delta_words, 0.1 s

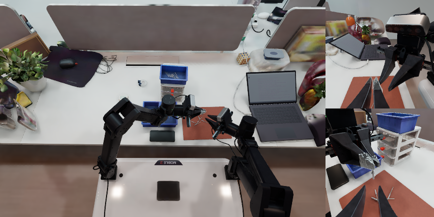R 234 795 392, -75 25 61, 63 2 77, 21. L 201 768 416, 100 3 -1, -1 -2 -100, 1. Camera 937, 0 87 49, 100 0 0

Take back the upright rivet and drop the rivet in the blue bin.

R right 1 up 2 away 2 tipaway 0 open 1 L up 2 near 1 tipaway 0 close 1
